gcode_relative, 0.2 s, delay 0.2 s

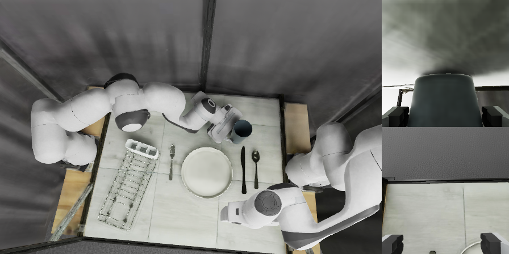R -256 -225 253, -17 -1 -99, -1 100 -1, 75. L 155 -216 41, -53 -78 -33, 83 -56 0, 72. Camera -266 -5 1234, 34 2 -94, 9 -100 2

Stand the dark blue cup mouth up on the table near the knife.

T1 G91 G1 X0.0 Y0.0 Z0.0 A0.0 B0.0 C0.0 S78.0
T2 G91 G1 X0.0 Y0.0 Z0.0 A0.1 B0.1 C0.0 S78.0
